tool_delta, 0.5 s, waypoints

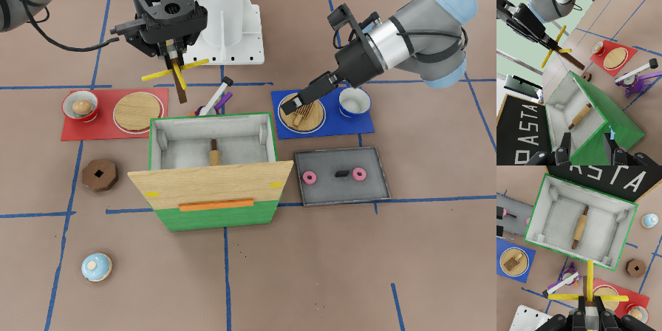R -114 451 412, -1 100 1, -92 0 -40, 17. L 106 520 366, -77 58 -26, 32 70 64, 52. Camera 810, 4 91 41, 100 -4 0

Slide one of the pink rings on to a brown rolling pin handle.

R474688569501500469483 L365625536447440435499
